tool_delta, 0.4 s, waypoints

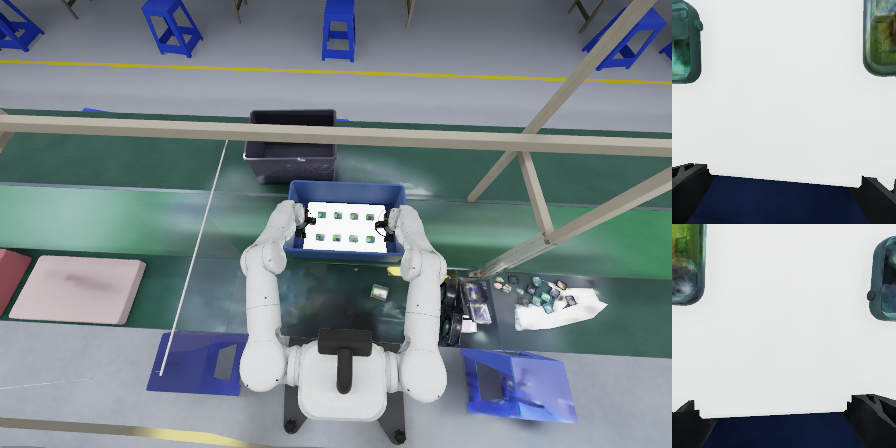R 243 1237 544, -14 97 21, 3 -21 98, 78. L -151 1237 568, 16 97 20, -7 21 -97, 78. Camera 1267, 0 91 42, 100 0 0

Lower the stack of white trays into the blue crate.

R497504472500497499501 L502497471499497501501
